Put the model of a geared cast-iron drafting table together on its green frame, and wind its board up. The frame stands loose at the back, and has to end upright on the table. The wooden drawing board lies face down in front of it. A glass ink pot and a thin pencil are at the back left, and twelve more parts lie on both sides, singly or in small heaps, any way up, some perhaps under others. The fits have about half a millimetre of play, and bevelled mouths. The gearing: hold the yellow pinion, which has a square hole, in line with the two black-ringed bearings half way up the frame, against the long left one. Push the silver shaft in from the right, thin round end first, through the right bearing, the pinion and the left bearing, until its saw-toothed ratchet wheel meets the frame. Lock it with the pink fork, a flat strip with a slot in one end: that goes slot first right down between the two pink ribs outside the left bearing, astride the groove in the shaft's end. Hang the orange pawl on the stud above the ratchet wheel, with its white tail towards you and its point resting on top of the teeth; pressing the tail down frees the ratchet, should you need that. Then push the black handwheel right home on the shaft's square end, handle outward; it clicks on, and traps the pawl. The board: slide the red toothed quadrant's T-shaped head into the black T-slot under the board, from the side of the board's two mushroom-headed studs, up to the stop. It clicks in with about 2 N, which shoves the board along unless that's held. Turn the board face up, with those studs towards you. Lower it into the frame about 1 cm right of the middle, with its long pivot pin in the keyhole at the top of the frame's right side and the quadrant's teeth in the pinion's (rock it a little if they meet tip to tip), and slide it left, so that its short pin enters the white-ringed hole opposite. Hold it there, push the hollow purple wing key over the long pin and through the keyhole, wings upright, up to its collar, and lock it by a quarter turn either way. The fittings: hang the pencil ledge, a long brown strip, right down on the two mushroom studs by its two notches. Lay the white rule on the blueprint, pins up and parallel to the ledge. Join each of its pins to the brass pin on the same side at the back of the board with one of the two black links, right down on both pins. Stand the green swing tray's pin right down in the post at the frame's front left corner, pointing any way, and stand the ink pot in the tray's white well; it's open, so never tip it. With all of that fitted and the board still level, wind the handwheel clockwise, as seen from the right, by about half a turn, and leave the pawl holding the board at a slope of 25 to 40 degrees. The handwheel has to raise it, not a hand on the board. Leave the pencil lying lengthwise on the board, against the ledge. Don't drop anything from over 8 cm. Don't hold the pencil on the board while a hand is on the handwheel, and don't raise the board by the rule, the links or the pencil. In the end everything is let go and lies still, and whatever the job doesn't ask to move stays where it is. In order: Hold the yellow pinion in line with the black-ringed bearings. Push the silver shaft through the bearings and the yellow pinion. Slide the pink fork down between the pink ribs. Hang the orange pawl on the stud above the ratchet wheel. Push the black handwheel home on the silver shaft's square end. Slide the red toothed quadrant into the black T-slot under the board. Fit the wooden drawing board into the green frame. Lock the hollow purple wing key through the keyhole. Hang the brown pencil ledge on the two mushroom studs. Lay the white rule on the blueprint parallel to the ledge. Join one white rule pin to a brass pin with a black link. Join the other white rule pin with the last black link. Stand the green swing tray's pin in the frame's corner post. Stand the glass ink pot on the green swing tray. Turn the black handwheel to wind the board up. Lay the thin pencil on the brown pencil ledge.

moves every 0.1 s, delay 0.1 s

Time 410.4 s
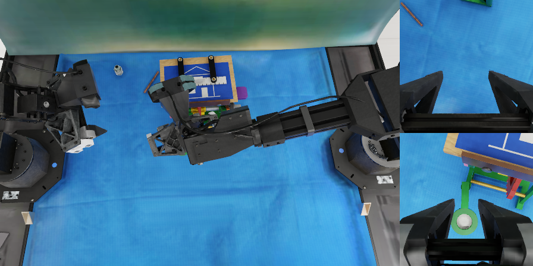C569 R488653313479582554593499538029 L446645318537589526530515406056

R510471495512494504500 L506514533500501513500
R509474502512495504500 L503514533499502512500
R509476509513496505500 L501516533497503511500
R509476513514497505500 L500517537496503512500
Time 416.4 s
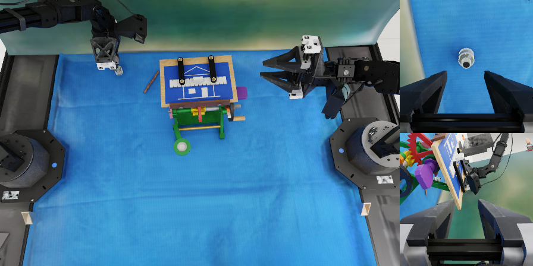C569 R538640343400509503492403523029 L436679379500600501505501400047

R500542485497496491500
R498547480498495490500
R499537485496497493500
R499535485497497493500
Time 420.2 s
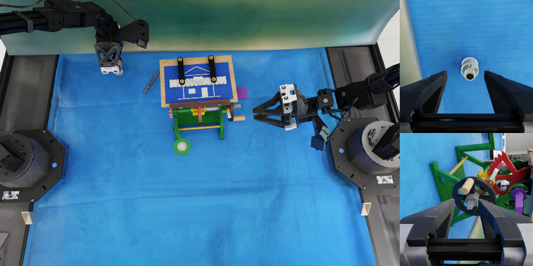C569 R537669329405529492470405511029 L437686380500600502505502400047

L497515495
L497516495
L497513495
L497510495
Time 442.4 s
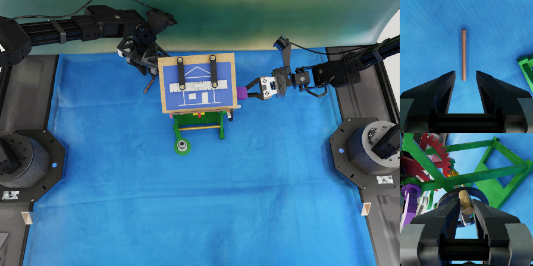C569 R525668344405530492524587543014 L462682368500600501589501454026

R500508506480507500500
R500508505483506500500
R499508504487504500500
R499509503489504500500
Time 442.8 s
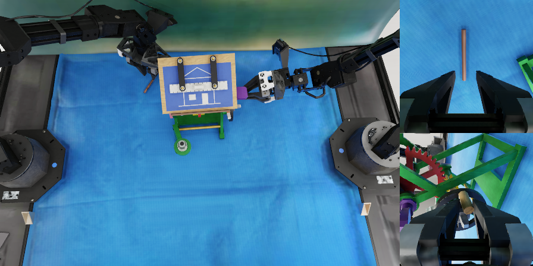C569 R525671345405530492528594520014 L462682368500600501589501454026

R499505503493503500500
R500504503494503500500
R499505502493503500500
R499505502495502500500
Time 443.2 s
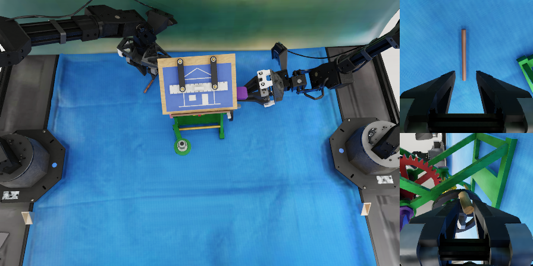C569 R525672345405530492529595510014 L462682368500600501589501454026

R499502503
R499500503
R499500503
R499500503
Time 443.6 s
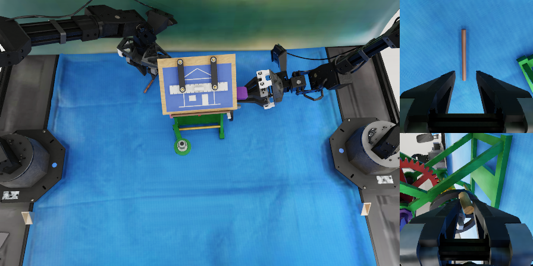C569 R525673345405530492529595506014 L462682368500600501589501454026

R499499503
R500499503
R500500502
R500500502
hold
R500499502
R500499502
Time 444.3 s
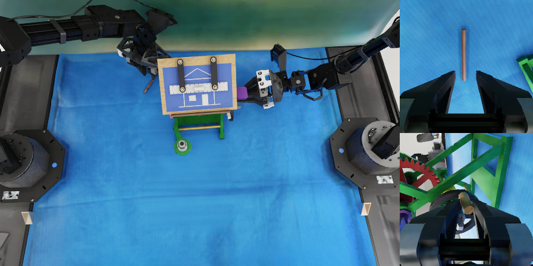C569 R525673345405530492529595507014 L462682368500600501589501454026

R500499502
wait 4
R500498502503500500500
R500496502505499500500
R500495502507498501500
R500493502508498501500
R500493501508498501500
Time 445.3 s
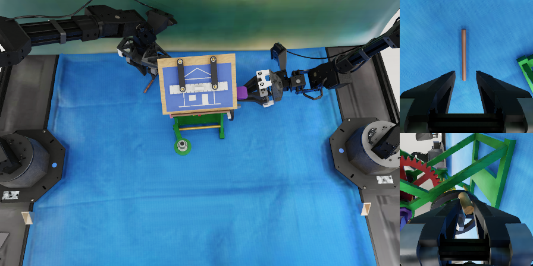C569 R525672345405530492528595514014 L462682368500600501589501454026

R500492501509498501500
R501493500508497500500
R501493499508497500500
R501495499505498500500
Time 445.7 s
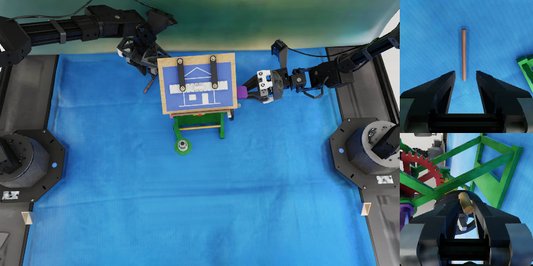C569 R524670346405530493527593523014 L462682368500600501589501454026

R501497498503499500500
R500498499
R501498499
R501499499
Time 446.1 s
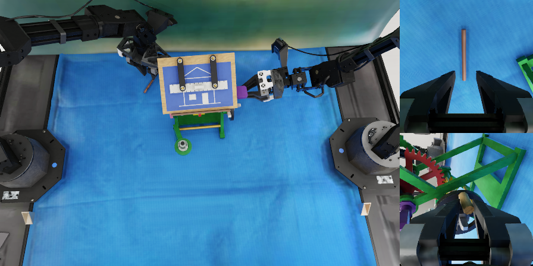C569 R524670346405530493527593525014 L462682368500600501589501454026

R501499499
hold
hold
hold
R501500498
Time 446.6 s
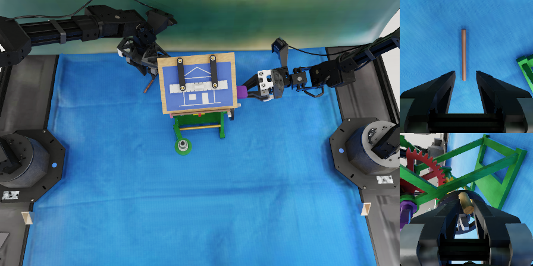C569 R524670346405529493527593526014 L462682368500600501589501454026

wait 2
R500500498
R500500498500499500521
R500500499500499500521
R500501497499499500514
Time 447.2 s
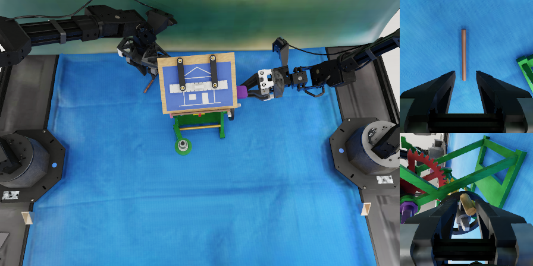C569 R525669347405529494527593526033 L462682368500600501589501454026

R499501495
R498502495
R499502495
R499502496
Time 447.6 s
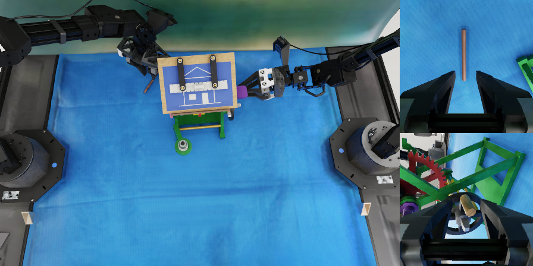C569 R525669346405529494527593526035 L462682368500600501589501454026

R499502497
R500502498
hold
hold
